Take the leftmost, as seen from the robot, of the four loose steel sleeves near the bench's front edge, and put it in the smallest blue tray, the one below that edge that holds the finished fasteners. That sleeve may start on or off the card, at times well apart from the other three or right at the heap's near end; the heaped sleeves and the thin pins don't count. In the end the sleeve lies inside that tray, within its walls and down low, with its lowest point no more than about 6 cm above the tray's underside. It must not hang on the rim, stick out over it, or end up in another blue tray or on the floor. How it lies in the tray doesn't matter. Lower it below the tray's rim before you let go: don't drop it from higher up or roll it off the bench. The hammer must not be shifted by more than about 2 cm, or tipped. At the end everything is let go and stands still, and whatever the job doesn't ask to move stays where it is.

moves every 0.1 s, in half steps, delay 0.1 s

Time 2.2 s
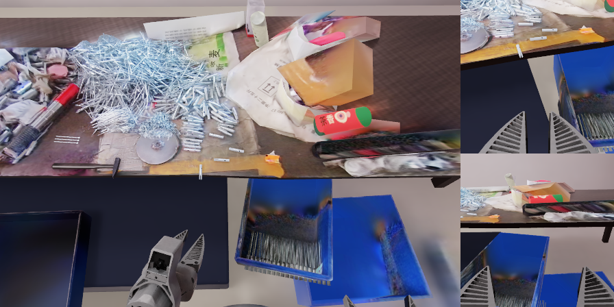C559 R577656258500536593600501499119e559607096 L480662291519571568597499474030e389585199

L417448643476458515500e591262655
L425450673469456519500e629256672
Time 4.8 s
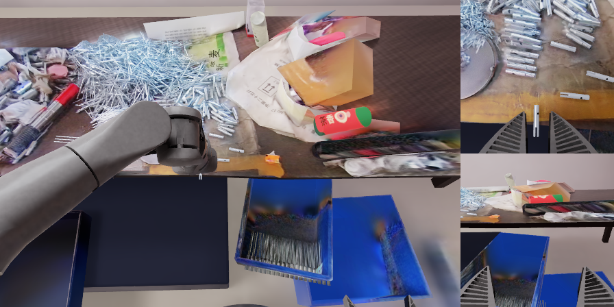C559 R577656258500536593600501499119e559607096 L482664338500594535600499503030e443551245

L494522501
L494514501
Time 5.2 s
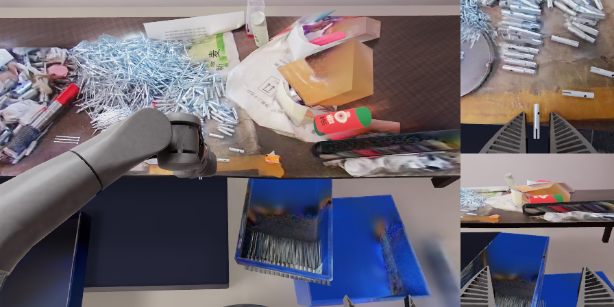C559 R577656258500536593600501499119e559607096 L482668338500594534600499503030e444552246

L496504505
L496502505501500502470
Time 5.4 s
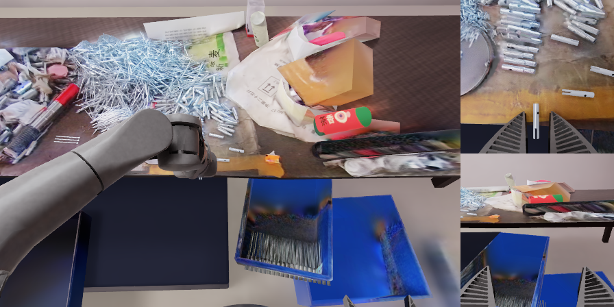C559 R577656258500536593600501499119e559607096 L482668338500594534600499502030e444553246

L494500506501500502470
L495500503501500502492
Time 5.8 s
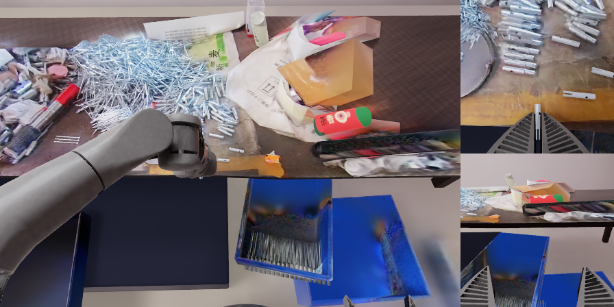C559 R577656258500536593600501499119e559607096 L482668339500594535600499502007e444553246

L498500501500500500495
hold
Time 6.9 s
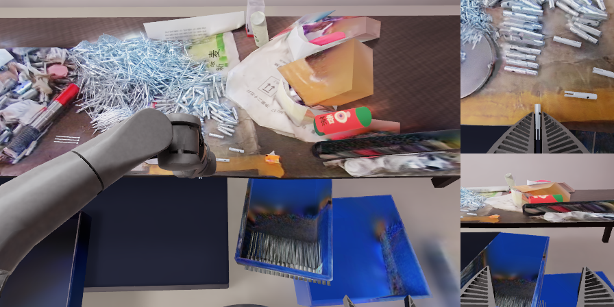C559 R577656258500536593600501499119e559607096 L481667338499594535600500503007e444552246

L566442478504508500495
L592448469508514498495
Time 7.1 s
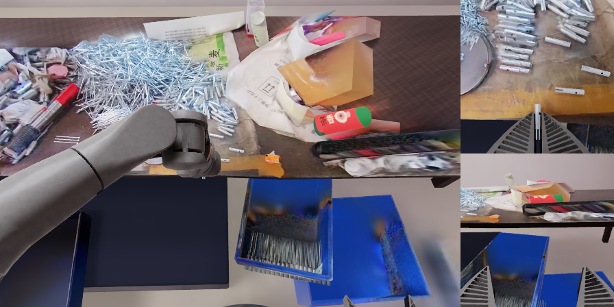C559 R577656258500536593600501499119e559607096 L486663336500594535600500501007e444549245

L611458462510518496495
L616472457511520498495
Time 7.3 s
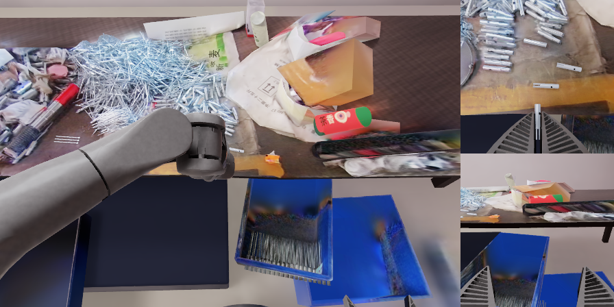C559 R577656258500536593600501499119e559607096 L495659333502593537600499495007e444546244

L618482458511520498495
L616496457511522498495
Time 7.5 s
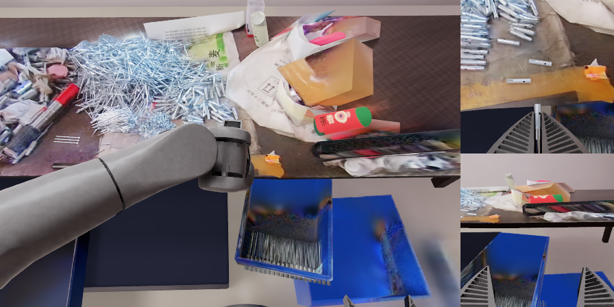C559 R577656258500536593600501499119e559607096 L510656327506591541599499486007e446544244

L616506457511522498495
L612534457510520496495
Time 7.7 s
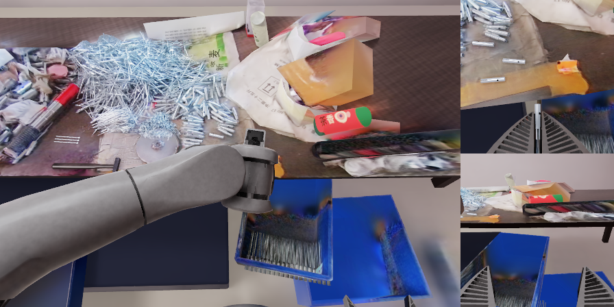C559 R577656258500536593600501499119e559607096 L518657324509590543598500481007e449545244

L606558458510520496495
L587586463508520498495e551536514
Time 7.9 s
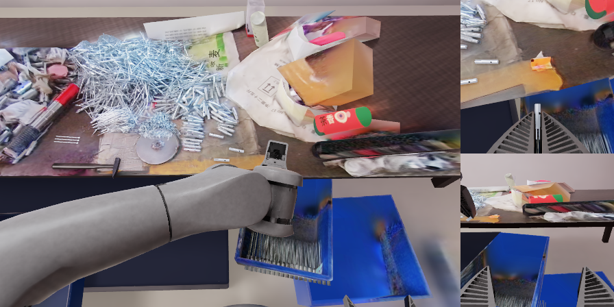C559 R577656258500536593600501499119e559607096 L529660321513588546596500474007e453547245

L572604468508522498495e549548515
L555608478508518498495
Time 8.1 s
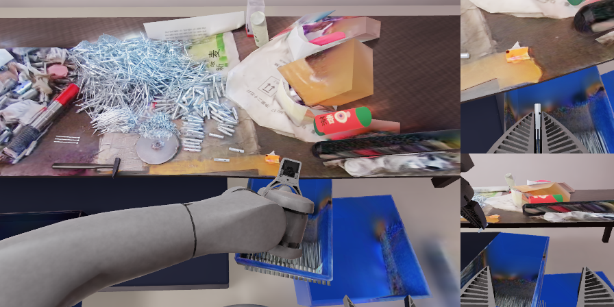C559 R577656258500536593600501499119e559607096 L536670318517586548594500467007e457551247

L540616480503512498495
L526622489
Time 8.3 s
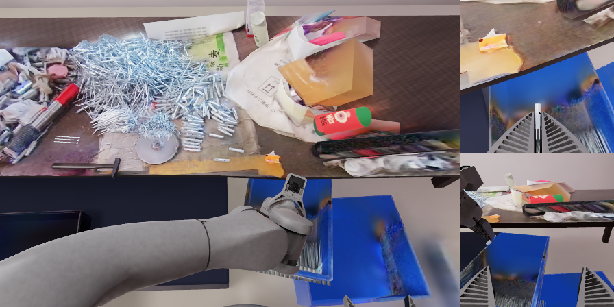C559 R577656258500536593600501499119e559607096 L541684317521584550592501460007e462559248

L519624493
L513624494e529604501
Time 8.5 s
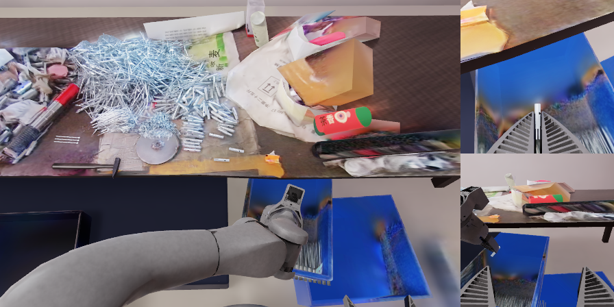C559 R577656258500536593600501499119e559607096 L543693317521584550591501459007e465566249

L511624495e526608496
L507622489
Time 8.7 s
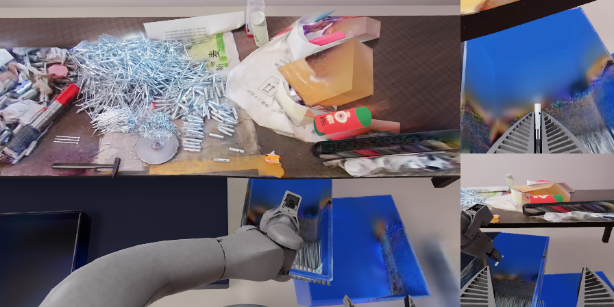C559 R577656258500536593600501499119e559607096 L543705318521584550591501459007e468575249

L507612489
L507590493
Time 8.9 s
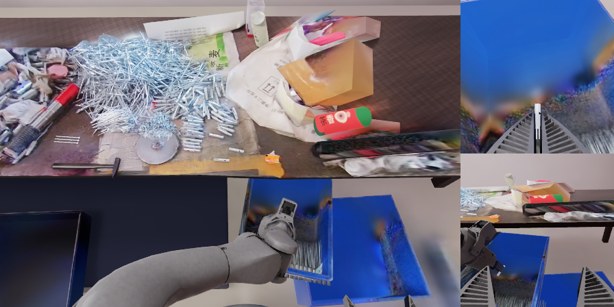C559 R577656258500536593600501499119e559607096 L544717317521584550591501459007e471585248

L509574495
L508558498
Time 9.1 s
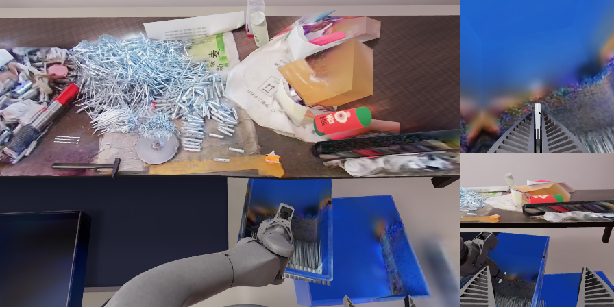C559 R577656258500536593600501499119e559607096 L544727317521584549591501459006e475592245

L507546496e517546482
L504534495e510536487
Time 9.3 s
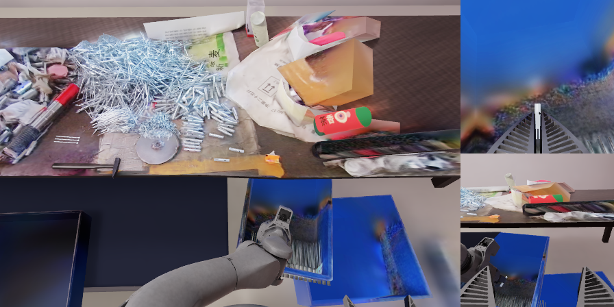C559 R577656258500536593600501499119e559607096 L545731318521584550591501459006e477596243

L502532492
L504518495
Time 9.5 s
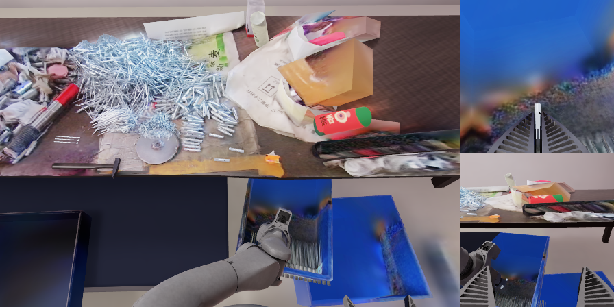C559 R577656258500536593600501499119e559607096 L544734317521584549591501460006e478599243

L504512495
L503506498
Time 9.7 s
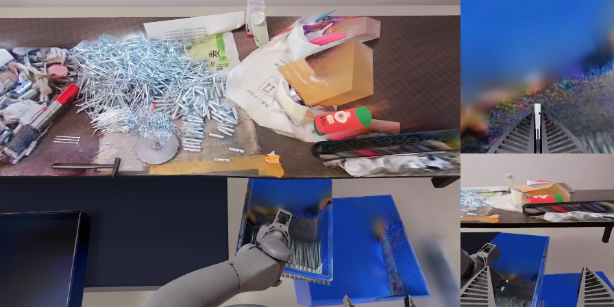C559 R577656258500536593600501499119e559607096 L545735317521584549592500460006e479600242

hold
hold
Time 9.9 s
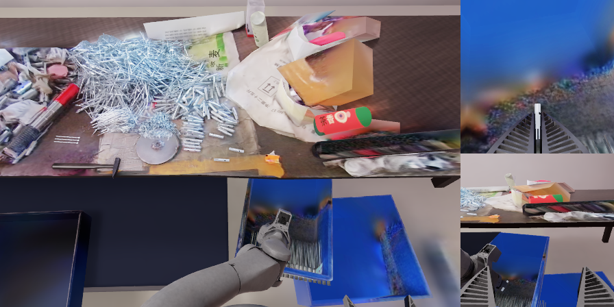C559 R577656258500536593600501499119e559607096 L545736317521584549592500460006e480600241

hold
L501500497500500500525
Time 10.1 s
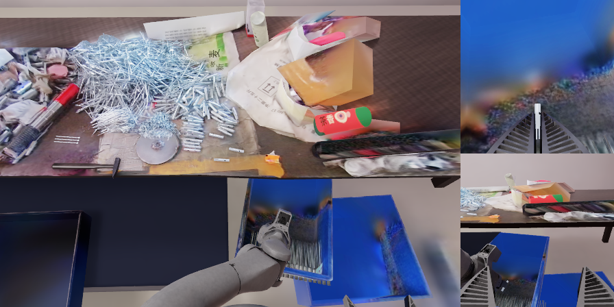C559 R577656258500536593600501499119e559607096 L545736317521584549592500460006e480600241

L500500500500500500525
L500500500500500500517
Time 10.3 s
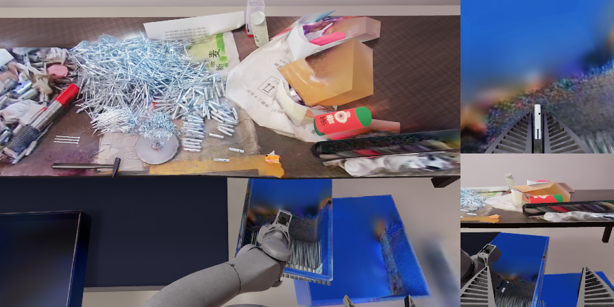C559 R577656258500536593600501499119e559607096 L545736317521584549592500460021e480600241

hold
hold
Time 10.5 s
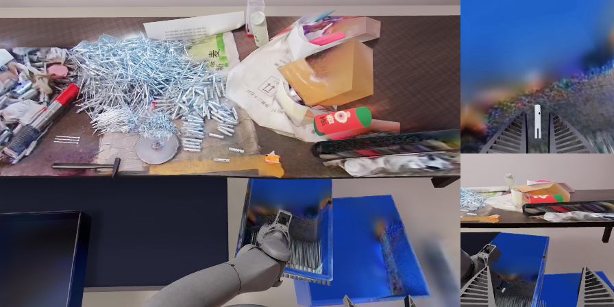C559 R577656258500536593600501499119e559607096 L545736317521584549592500460029e480600241

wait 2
L501484497
L501468497
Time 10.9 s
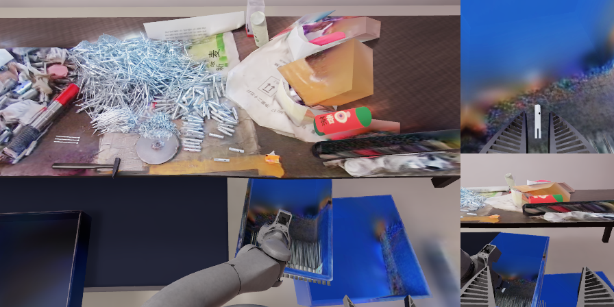C559 R577656258500536593600501499119e559607096 L545736316521585549591501459029e479600242

L501438502
L501416502
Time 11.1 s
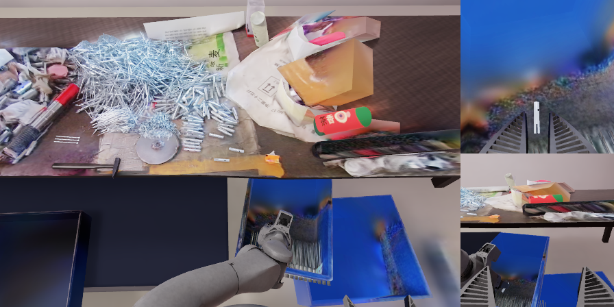C559 R577656258500536593600501499119e559607096 L545731315521585548591501459029e476596244

L501396502
L502384499e437436524
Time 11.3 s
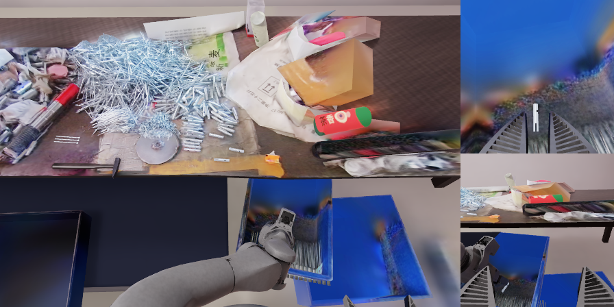C559 R577656258500536593600501499119e559607096 L545724314521585548591501459029e472591246

L502378499e437438520
L493388493
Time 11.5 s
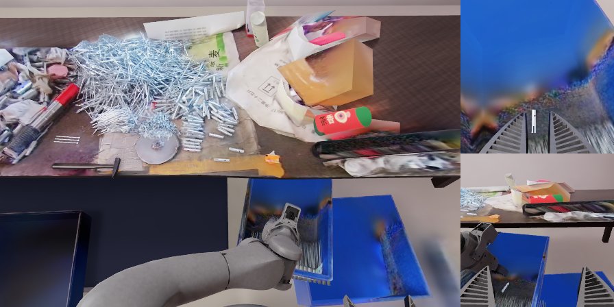C559 R577656258500536593600501499119e559607096 L546712313521584549591500460029e467585248

L497400495
L499410498
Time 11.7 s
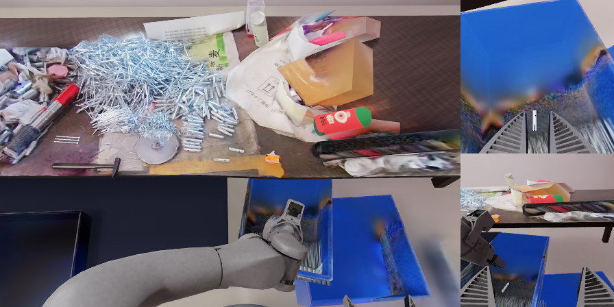C559 R577656258500536593600501499119e559607096 L545702312521585549591500460029e462579250

L499434498
L500452500
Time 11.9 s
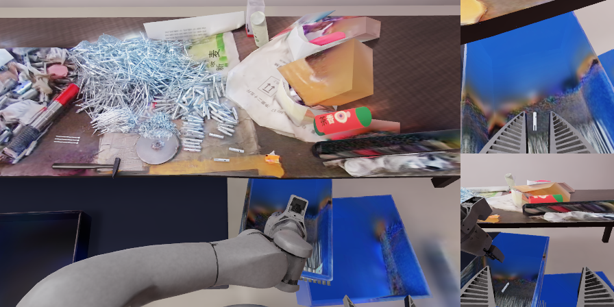C559 R577656258500536593600501499119e559607096 L545694312521585549591501460029e459574250

L500474500
L501488502e503484501
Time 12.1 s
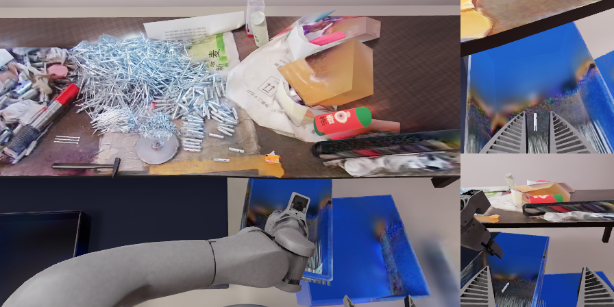C559 R577656258500536593600501499119e559607096 L545691312521584549591501460029e458572250

L502494499e504488500
L506492501
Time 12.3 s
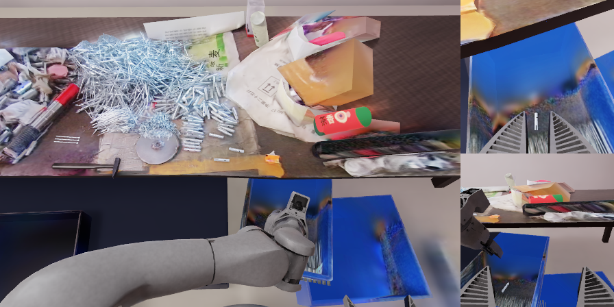C559 R577656258500536593600501499119e559607096 L544690312521585549591501459029e458571250

L504494500
L504496500
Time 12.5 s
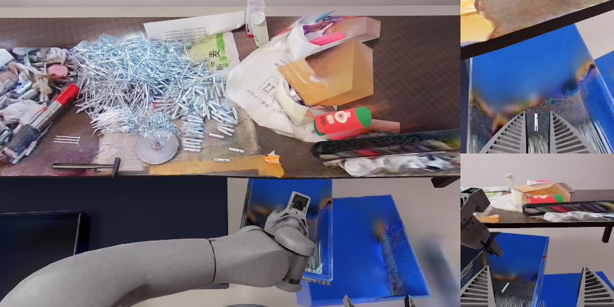C559 R577656258500536593600501499119e559607096 L545690312521585549591501459029e459571250

L503496501
hold
hold
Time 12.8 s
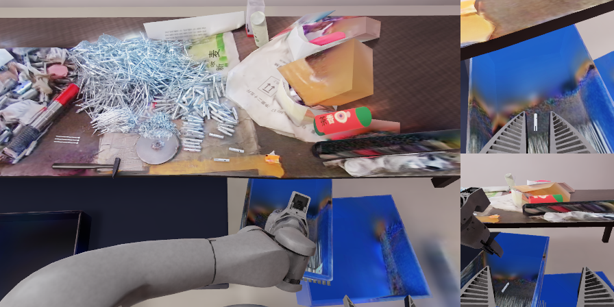C559 R577656258500536593600501499119e559607096 L545690312521584549591501460029e459570250

hold
hold
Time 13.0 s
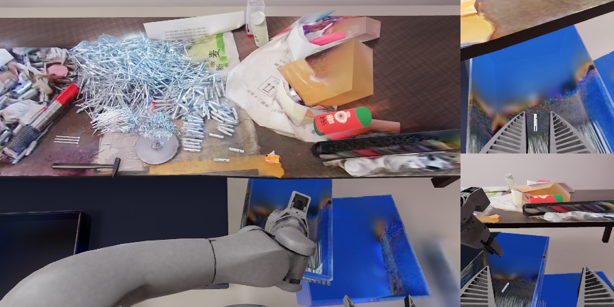C559 R577656258500536593600501499119e559607096 L545690312521584549591501460029e459570250

hold
hold
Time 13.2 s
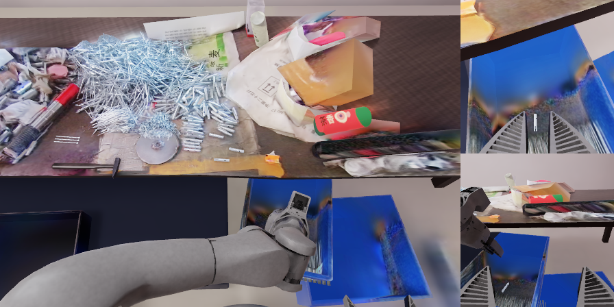C559 R577656258500536593600501499119e559607096 L545690312521584549591501460029e459570250

hold
hold
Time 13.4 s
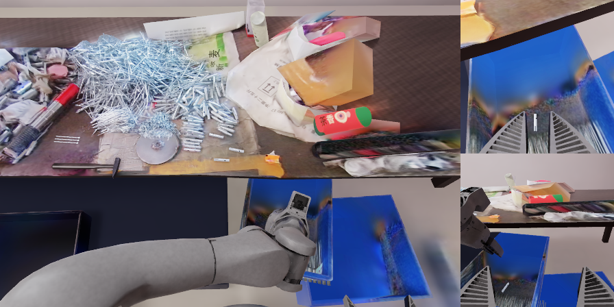C559 R577656258500536593600501499119e559607096 L545690312521584549591501460029e459570250

hold
hold
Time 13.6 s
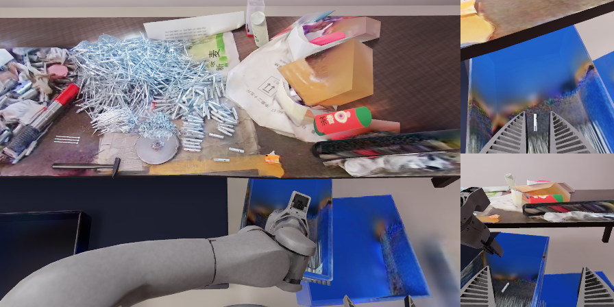C559 R577656258500536593600501499119e559607096 L545690312521584549591501460029e459570250

hold
hold
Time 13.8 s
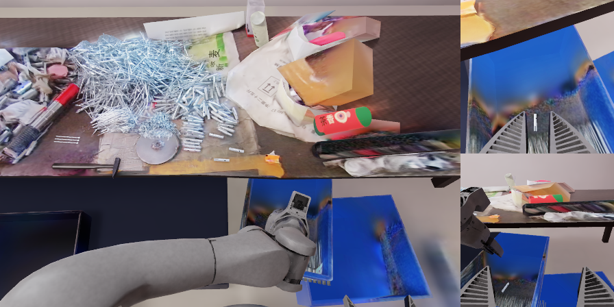C559 R577656258500536593600501499119e559607096 L545690312521584549591501460029e459570250

hold
hold
